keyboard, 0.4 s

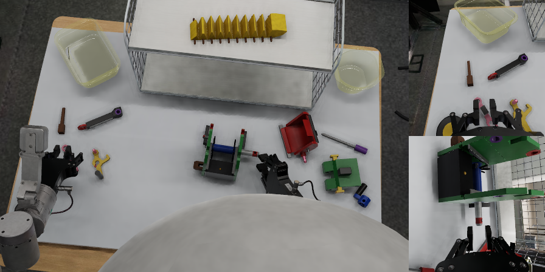R 124 976 267, -37 50 78, 9 -82 57, 19. L -294 967 290, 3 62 79, 100 1 -5, 16. Camera 1021, 0 95 32, 100 0 0

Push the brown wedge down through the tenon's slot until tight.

L> a8 f6 w8 i4 q1
